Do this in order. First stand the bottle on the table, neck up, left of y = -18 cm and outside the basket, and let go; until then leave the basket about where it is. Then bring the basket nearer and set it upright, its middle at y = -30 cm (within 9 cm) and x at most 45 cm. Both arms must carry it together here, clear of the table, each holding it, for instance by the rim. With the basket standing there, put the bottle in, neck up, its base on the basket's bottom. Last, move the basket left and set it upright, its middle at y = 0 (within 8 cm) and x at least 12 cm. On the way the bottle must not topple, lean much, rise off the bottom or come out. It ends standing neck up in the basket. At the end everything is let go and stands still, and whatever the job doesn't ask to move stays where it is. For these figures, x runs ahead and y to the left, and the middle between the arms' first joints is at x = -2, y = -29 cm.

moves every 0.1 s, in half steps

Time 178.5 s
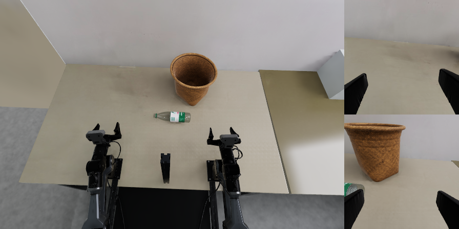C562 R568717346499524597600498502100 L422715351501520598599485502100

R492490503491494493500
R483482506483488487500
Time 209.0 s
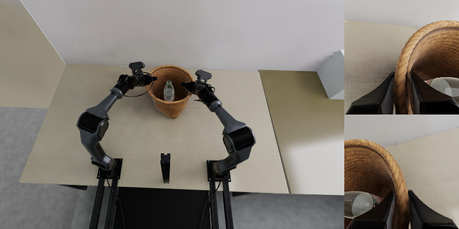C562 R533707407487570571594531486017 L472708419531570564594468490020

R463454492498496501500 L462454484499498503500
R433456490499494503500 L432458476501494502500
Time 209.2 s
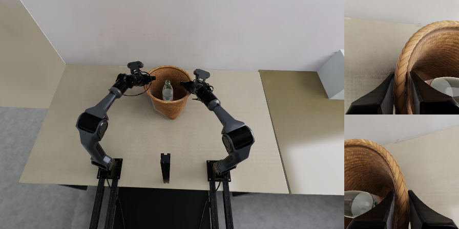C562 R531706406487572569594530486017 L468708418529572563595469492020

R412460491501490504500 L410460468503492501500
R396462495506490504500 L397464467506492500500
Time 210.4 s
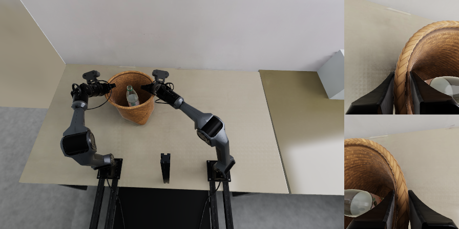C562 R478706402474573563595530506016 L414707402515574565595470512020

R402458495508490504500 L405468466511490500500
R418468495506492504500 L422478471511492500500
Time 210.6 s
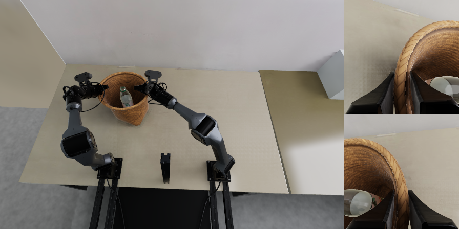C562 R469706402472572563595530509016 L406707399513574566594470515020

R431480497506492504500 L436490474508492499500
R461494497506496504500 L467502484508496499500
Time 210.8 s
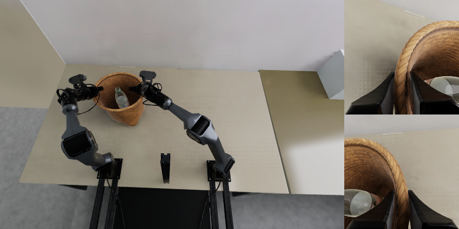C562 R464707401470572563595530512016 L400707397512573567594469517020

R481506500504498505500 L489514493508498499500
R494512500 L501520496506500500500
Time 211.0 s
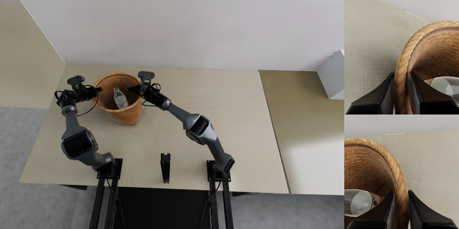C562 R462707402469570564595530513016 L399708397511571569593469517020

R496520499 L503524497
R499518498 L505522496
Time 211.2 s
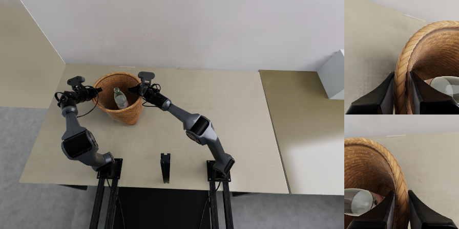C562 R462707402468569565594530514016 L399708398511570571594469516020

R499514498 L506518494
R501512496 L506518492
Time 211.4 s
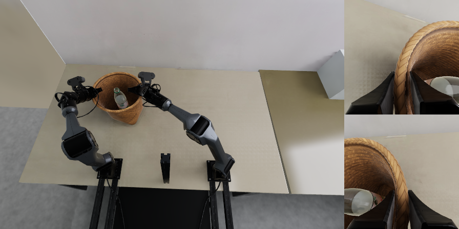C562 R462708402468569565594531515016 L399708398511569571594469516020

R501512496 L507518491
R501512496 L507518491
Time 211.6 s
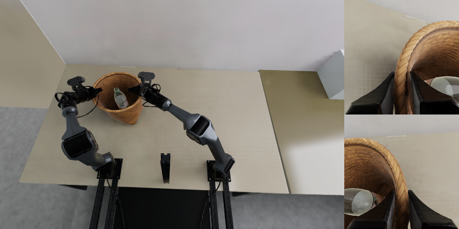C562 R462708402468569565594531515016 L399708398511569571594469516020

R501512496496504501540 L507518491496502499540
R501512496496504501540 L507518491496502499540
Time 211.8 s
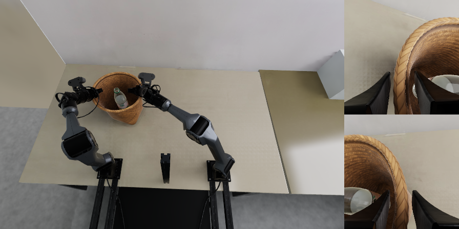C562 R462711401469570564594531513039 L399710397512571570594469516043

R501504497498502501540 L504512494498500501537
R501480504503500503521 L500496500503500501517
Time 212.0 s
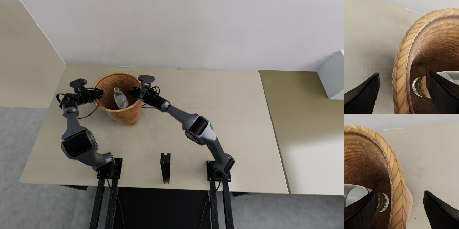C562 R462713401470572563595530511065 L400712396512572568594469516067

R501472504505500502508 L499490503504498501506
R501472504 L499488503
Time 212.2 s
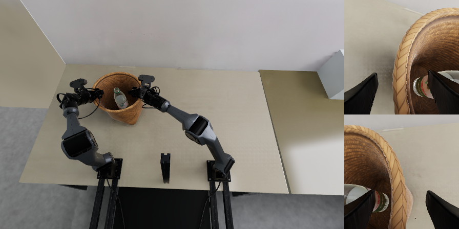C562 R462713401469572563595531511069 L400712396512572568594469516070

R501474504 L499490503
R503480503 L498490501
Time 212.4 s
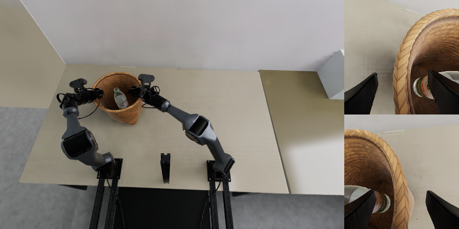C562 R461711401469571563594532512069 L400712396512572569594469516070

R503488503 L500492500
R503496503 L500494500
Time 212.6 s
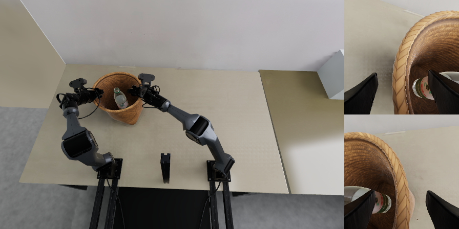C562 R461710401468570564594532512069 L400711396512571569594469516070

R503500503
hold
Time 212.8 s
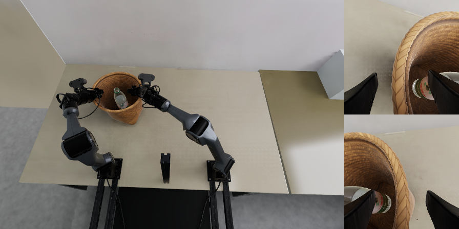C562 R462710401468570564594532512069 L400711396512571570594469516070

hold
hold
hold
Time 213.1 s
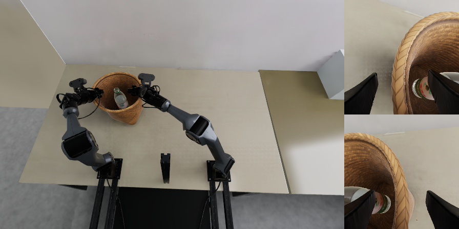C562 R462710401469570564594531512069 L400711396512571570594469516070

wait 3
R507480491 L495480491
R515460484 L489460483
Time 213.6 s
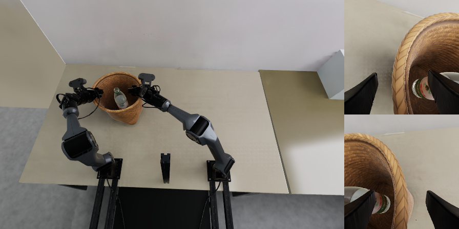C562 R463709401469570564594531512069 L400710396511570570594469516070

R529430473 L484430467
R534412464 L481412458
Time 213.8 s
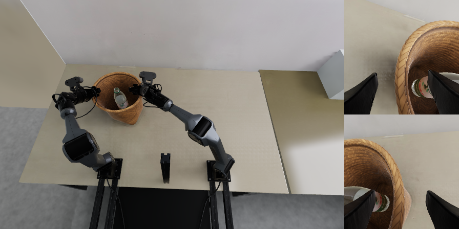C562 R465703399470570565595530512069 L398703394511570571593468516070

R528420466 L483420459
R522434471 L487438464496504501500
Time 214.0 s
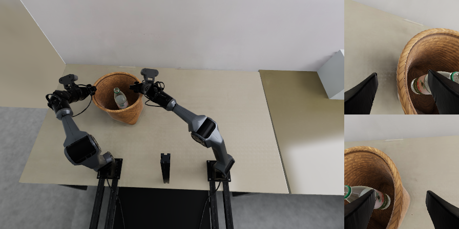C562 R468694397469569566594530512069 L396695391511569571594469516070

R510466480 L494468477494504500500
R503490486 L497488486494502500500
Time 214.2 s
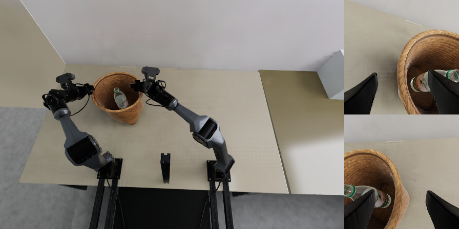C562 R469692396470569565595530512069 L396693390512570571594469515070

R497502492 L499500492
R495504493 L500502494
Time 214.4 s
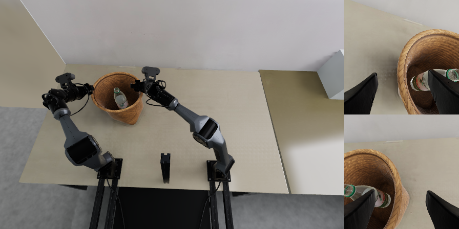C562 R469692396470569565595530512069 L396693390511570570594469516070

R495504493 L500502494
R495504493 L501502496
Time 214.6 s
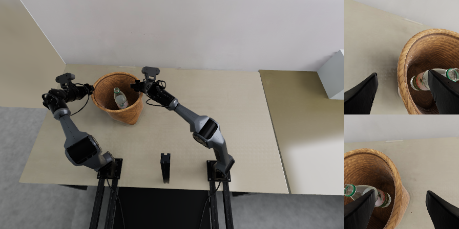C562 R469692396469570565594530512069 L396693389512571570594469516070

R496504495
R497502497
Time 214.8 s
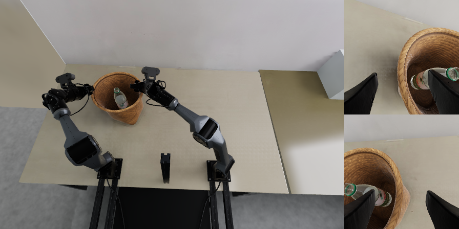C562 R469692395469570564594531512069 L396693389512571569594469516070

hold
hold
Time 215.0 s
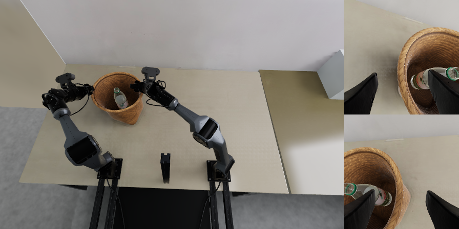C562 R469692395469570564594531512069 L396693389512571569594469516070

hold
hold
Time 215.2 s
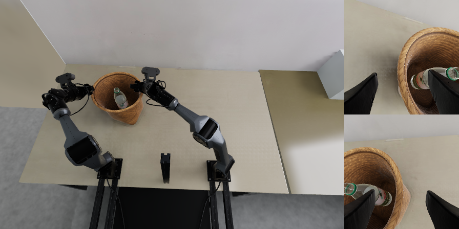C562 R469692395469570564594531512069 L396693389512571569594469516070

hold
hold
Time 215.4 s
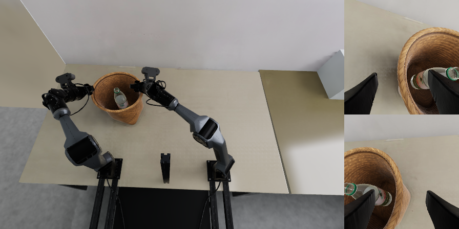C562 R469692395469570564594531512069 L396693389512571569594469516070

hold
hold
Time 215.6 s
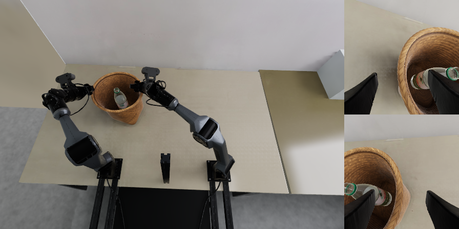C562 R469692395469570564594531512069 L396693389512571569594469516070

hold
hold
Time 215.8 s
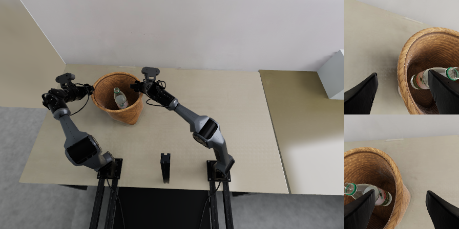C562 R469692395469570564594531512069 L396693389512571569594469516070

hold
hold
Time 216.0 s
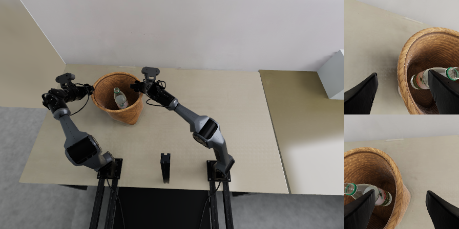C562 R469692395469570564594531512069 L396693389512571569594469516070

done
